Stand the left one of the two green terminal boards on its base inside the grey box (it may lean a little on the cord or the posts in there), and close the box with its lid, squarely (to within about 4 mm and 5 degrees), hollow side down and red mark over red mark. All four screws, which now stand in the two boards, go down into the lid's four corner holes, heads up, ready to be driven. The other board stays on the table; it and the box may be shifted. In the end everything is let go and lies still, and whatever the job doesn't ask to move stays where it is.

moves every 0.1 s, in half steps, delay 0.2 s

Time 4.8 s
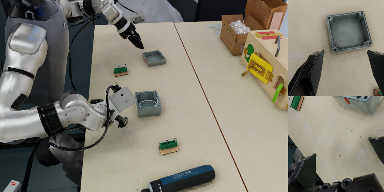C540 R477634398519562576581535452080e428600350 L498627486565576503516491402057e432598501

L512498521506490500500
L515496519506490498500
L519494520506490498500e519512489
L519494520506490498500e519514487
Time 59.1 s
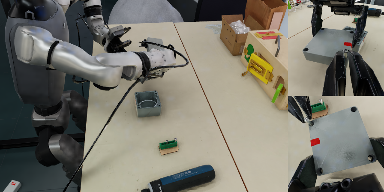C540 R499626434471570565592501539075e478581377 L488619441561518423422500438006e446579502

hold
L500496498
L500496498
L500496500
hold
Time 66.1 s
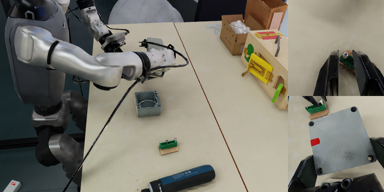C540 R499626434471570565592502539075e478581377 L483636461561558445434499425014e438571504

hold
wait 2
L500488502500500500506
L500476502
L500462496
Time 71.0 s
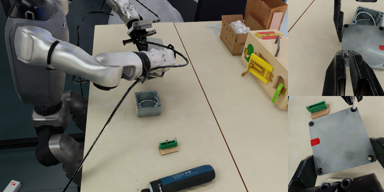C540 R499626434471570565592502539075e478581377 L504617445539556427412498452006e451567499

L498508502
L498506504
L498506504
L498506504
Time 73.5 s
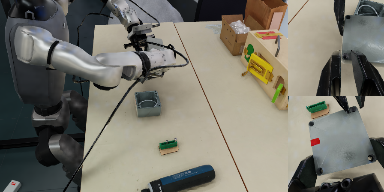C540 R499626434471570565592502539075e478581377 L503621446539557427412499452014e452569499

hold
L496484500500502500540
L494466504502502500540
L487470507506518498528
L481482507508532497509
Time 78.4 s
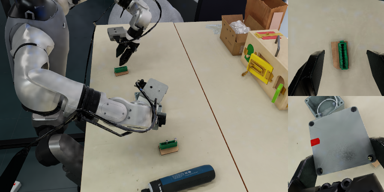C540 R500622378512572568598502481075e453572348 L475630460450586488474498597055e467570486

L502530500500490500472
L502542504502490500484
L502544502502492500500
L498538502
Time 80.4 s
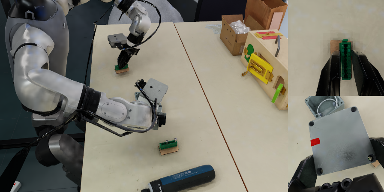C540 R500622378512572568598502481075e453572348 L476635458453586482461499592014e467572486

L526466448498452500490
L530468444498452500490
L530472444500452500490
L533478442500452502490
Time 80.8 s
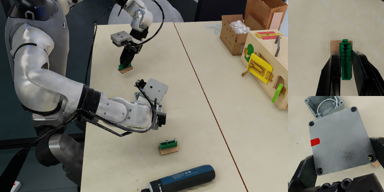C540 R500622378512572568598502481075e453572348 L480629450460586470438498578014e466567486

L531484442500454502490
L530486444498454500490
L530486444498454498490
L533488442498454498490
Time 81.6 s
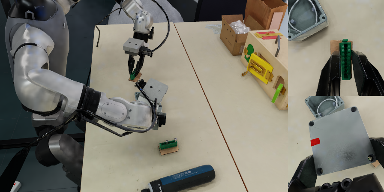C540 R500622378512572568598502481075e453572348 L491626432482587454405497532014e469563480

L525492462498468500490
L525490468498474498490
L523490468498476498490
L521490466498478498490
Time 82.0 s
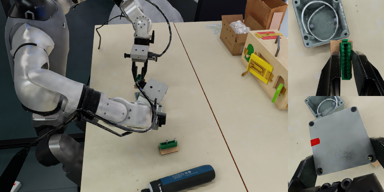C540 R500622378512572568598502481075e453572348 L495627424492588452401497510014e472564475

L520490471496480498490
L516488479496486496490
L514488481496488496490
L512492479498490498490
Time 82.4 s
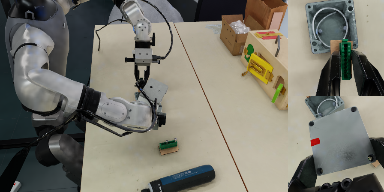C540 R500622378512572568598502481075e453572348 L498627419499588452400497497014e473564471

L512492477498490498490
L514490479498488498490
L511490483498490498490
L507490487496494498490
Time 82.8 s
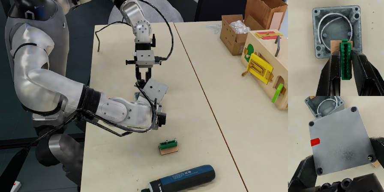C540 R500622378512572568598502481075e453572348 L499627417503588452400498491014e474565470

L507490490
L505490490
L503490492
L503490492
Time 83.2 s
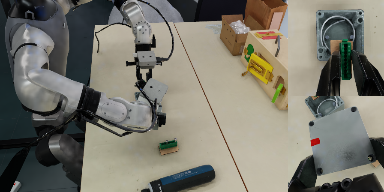C540 R500622378512572568598502481075e453572348 L500627416504588452401498487014e474565469

L502492494
L502494496
L502494498
L502496498
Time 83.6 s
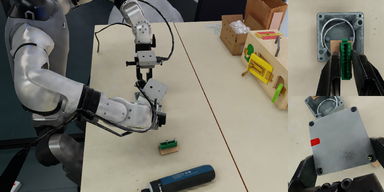C540 R500622378512572568598502481075e453572348 L500627415505587452401498487014e474565468

L502496498
hold
hold
hold
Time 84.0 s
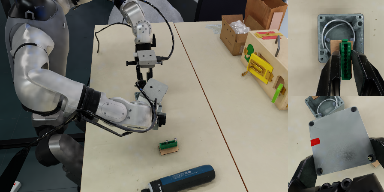C540 R500622378512572568598502481075e453572348 L500626415505587451401499487014e474565468

hold
L503504484
L506510468500504500490
L509516465
L510522475
L507528489
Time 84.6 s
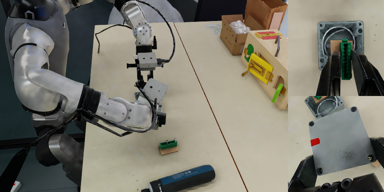C540 R500622378512572568598502481075e453572348 L501627411505587451401499489014e475566465

L506530496
L504532500
L502534504
L502534504
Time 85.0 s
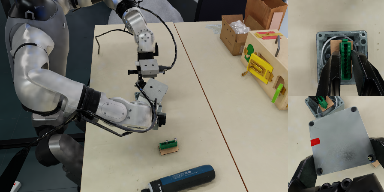C540 R500622378512572568598502481075e453572348 L502630408504586450401498488014e476569462

L502534506
L502526506
L501520510
L499518512508500501490
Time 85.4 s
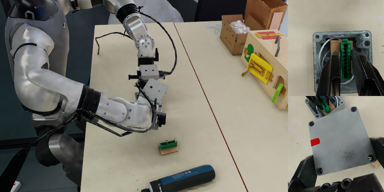C540 R500622378512572568598502481075e453572348 L502634407504586448401498489014e476572461

L497518512508500503490
L497518514506500502514
L499514514506498500510
L497514512504498500506
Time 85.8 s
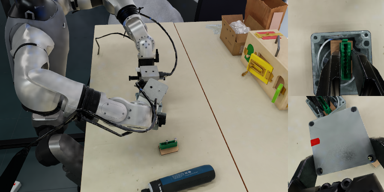C540 R500622378512572568598502481075e453572348 L502634406504586449401498490015e476572460

hold
hold
hold
L500486498
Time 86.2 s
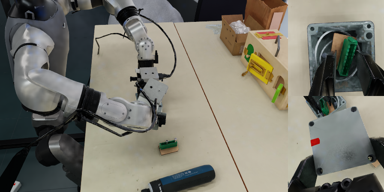C540 R500622378512572568598502481075e453572348 L502637408504587451401498488024e476573461

L500476498
L500458498
L500448496
L496440500492498499500
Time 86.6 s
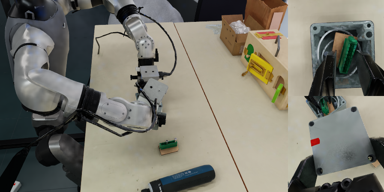C540 R500622378512572568598502481075e453572348 L502634409505587452401499489024e476571461

L494438504486494499500
L490450505472490496500
L488462503464488493500
L488470501457486491500
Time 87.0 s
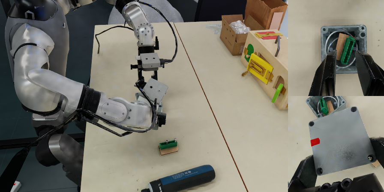C540 R500622378512572568598502481075e453572348 L503625411508585448401500486024e474567466

L486472499457486489500e476538572
R503500514500494500490 L486470499455486488540e471542568
R506500529502486500490 L490464499457488485540
R510502547500476500490 L494458500457488483540
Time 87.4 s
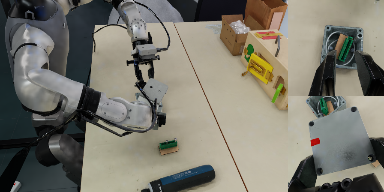C540 R500622379512572569598502482075e453572348 L502622414518571432404499473031e471570480

R516500553498474498490 L492462499459488485522
R513500537498482498490 L494470496469492488510
R510500529498486498490 L496474494477496490500
R510500527498486498490 L498478496481496492500
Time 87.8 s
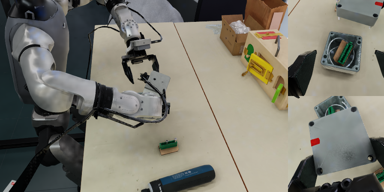C540 R501623388501571571600502496075e458575351 L501619416530552420407499464078e465576489

R512498531498484498490 L496482500484496495500
R510500523498488500490 L496482498486498495500
R509500517498492500490 L496484496488498495500
R507500513498492500490 L498488496492500495500
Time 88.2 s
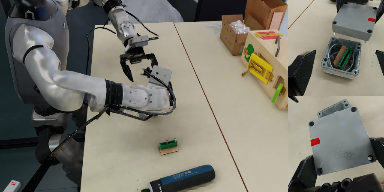C540 R502623394495571571600502505075e462577353 L501617417535543417408498461079e462578491

R507500513498492498490 L498490494
R507500513498492498490 L498492496
R505498512498492498490 L498492496
R505498512498492498490 L498492496
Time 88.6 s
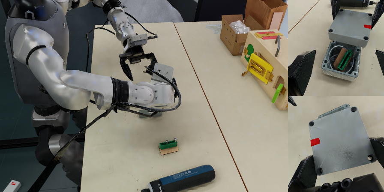C540 R503623396491571570599502510075e465578356 L501616417536540416408499460079e462579492

R505498508 L498494496
R504498504 L498496498
R504498502
hold
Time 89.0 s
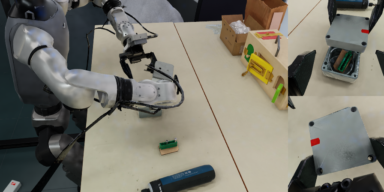C540 R504623398489571570599502514075e466578357 L501615417536539415408499460079e462579492

hold
hold
hold
hold
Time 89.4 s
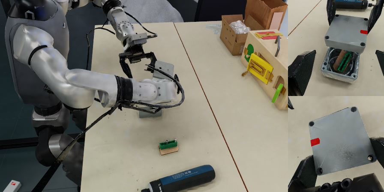C540 R504623399489571569599502514075e466578357 L500615416536539415408499461079e462579492

hold
R501500484 L500508496508506499460
R502500468 L501516492518512497460
R502500446 L503528488531518494460
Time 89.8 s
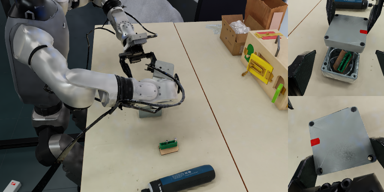C540 R504623398489571569599501514075e467578357 L500615416536539415408499461072e462579491

R503500434 L503536488537522493474
R504496452 L504530494526514496487
R505496460 L506530496529514494500
R503498466 L505530492531518494500
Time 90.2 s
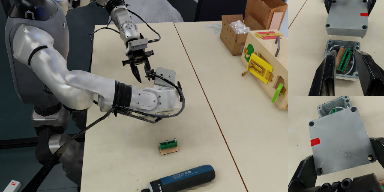C540 R505624390489572568599502515075e466579357 L500618414528550418404507472022e466577488

R502498474 L504522494525514494500
R501498486 L504524496527514494500
R498498496 L506526494533518493500
L506520494527514494500
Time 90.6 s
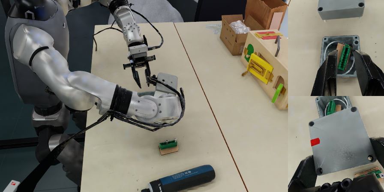C540 R505623385489572568599501515075e467580358 L500622412521561423402513483021e469575483

L510520501525510494500
L508520501523510494500
L506518494523512494500
L510516499520510496500
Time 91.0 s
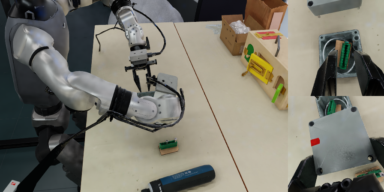C540 R505623384489572569599501515075e467580358 L500625410516570431402517495021e472573478

Re504488502 L510514499518510495500
Re504488502 L510514499521510494500
L508514501519508493500
R500504498 L510508503512504495500
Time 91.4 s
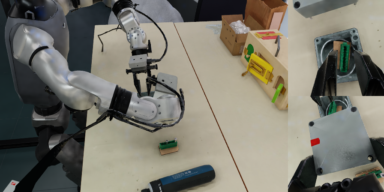C540 R505623384489571569599501515075e467580358 L500628408512577437402519504021e474572473

L510504507508502497500
L508500505504500496500
L508500503
L506500502
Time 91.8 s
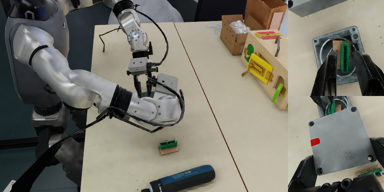C540 R505623384489571569599502514075e467579358 L500629408511580441402519508021e474572470

L506500502
L506500502
L504500502
hold
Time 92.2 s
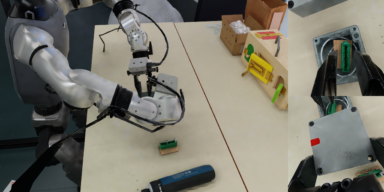C540 R505623384489571569599502514075e467579358 L501629408512580442402520509021e474571470

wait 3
L500506502502500500500
L500512504
L500514506504500502500
L498514506
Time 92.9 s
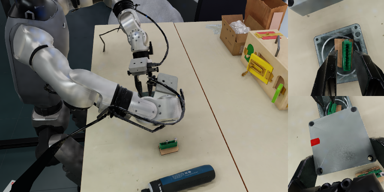C540 R505623384489571569599502514075e467579358 L501630409512581443403521509021e475571470

L496518504504500504500
L496520504
L498520504504498502500
L500520502
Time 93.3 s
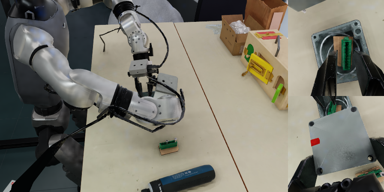C540 R505623384489571569599502514075e467579358 L501632409512582444403520509021e475572469

L500520498
L502516500
L502514498
L500516496
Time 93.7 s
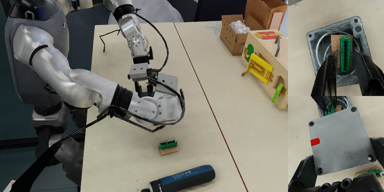C540 R505623384489571569599502514075e467579358 L501634409512583446402520509021e475574468

L500514498
L500508500
L498504502
L496504500
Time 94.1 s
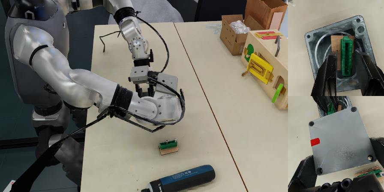C540 R505623384489571569599502514075e467579358 L502636409512583446402520509021e475575467

L496504500
L496504500
L496504500
hold
hold
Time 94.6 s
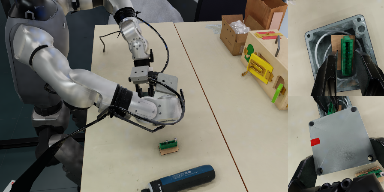C540 R505623384489571569599502514075e467579358 L502636409512583446402520509021e475575467

hold
hold
L500500500500500500480
L500500500500500500480
L500500500500500500486
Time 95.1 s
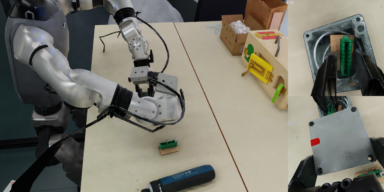C540 R505623384489571569599502514075e467579358 L501637409512583446402520509018e475575467

L500500500500500500486
L500500500500500500486
L500490500502498502490
L502482500504496504490
L506474502513484513490
L508472501519476520490
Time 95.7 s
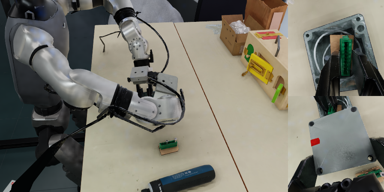C540 R505623384489571569599502514075e467579358 L501636409512584447402519509015e475575466

L508476503524468524490
L510480507524464524490
L510484507522466522490
L508486507519470520490
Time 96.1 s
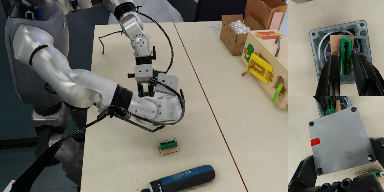C540 R505623384489571569599502514075e467579358 L502633409508591459400508498015e476571460

L508490507511480511490
L509492509506488504490
L508494507
L506494502
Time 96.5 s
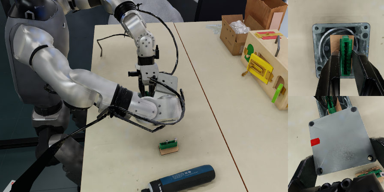C540 R505623384489571569599502514075e467579358 L502632409504595469401499485015e475569453

L506494502
L506494502
L504496502
hold
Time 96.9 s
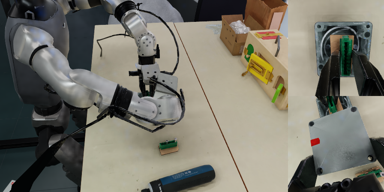C540 R505623384489571569599502514075e467579358 L503631409504595469401499484015e475569453

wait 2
L498504502502498500490
L496510502504496502490
L496514502
L496518500
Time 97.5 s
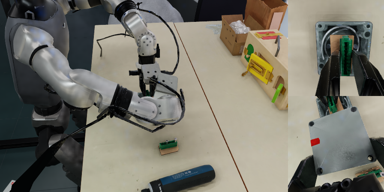C540 R505623384489571569599502514075e467579358 L503631410504595470402499483015e475569453

L498518502
L498518502
L498520500
L498516500
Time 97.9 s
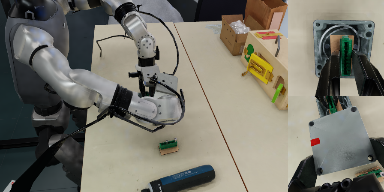C540 R505623384489571569599502514075e467579358 L502633410504596471402498481015e475570452

L498518500
L498518500
L498518500
L500510500
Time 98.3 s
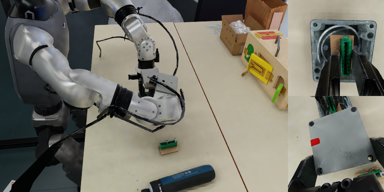C540 R505623384489571569599502514075e467579358 L502635410503596471402497481015e475571452

L500508500
L500506500
L498506502
L498506502
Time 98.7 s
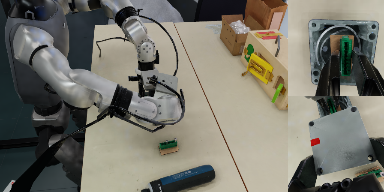C540 R505623384489571569599502514075e467579358 L502636409503595470402497481015e475572451

L498506500
hold
hold
hold
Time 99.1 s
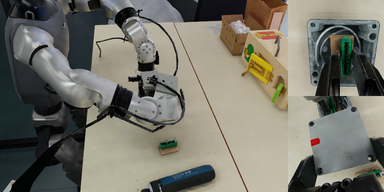C540 R505623384489571569599502514075e467579358 L502637409503596471402498481015e475572451

hold
L500502502
L500504502
L500504502
L500504502
L500504502
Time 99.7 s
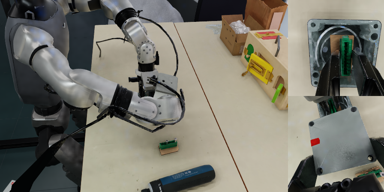C540 R505623384489571569599502514075e467579358 L502637410504596471402498481015e475573451

hold
L498502500500500500514
L498502500500500500508
L498502500500500502505
